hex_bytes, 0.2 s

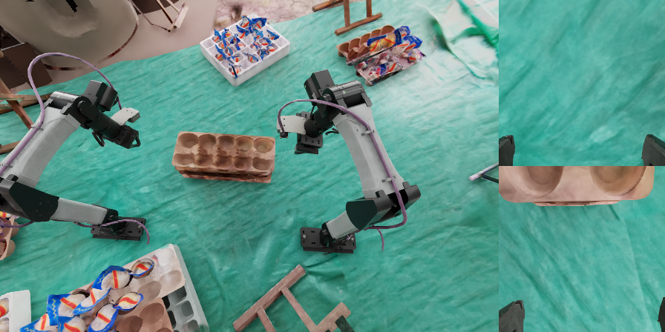R 143 617 330, -27 96 7, 7 -5 100, 70. L -444 684 376, 5 99 12, 92 0 -40, 66. Camera 888, -2 93 37, 100 2 0

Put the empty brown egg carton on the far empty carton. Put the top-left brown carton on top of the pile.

done
